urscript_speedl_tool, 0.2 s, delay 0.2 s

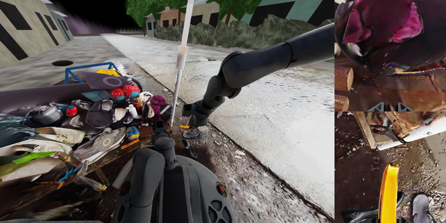R 144 464 387, -12 95 29, 4 -28 96, 15. L -58 525 388, -15 67 73, 98 0 20, 9. Base. Camera 966, 0 66 75, 100 0 0

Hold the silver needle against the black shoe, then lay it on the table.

speedl(in_tool([0.000, 0.000, 0.000, 0.00, 0.00, 0.00]), a=5) # right
rq_move(234) # right
speedl(in_tool([-0.017, -0.015, -0.005, 0.04, 0.01, 0.02]), a=5) # left
rq_move(234) # left
set_base([0.000, 0.000, 0.00])
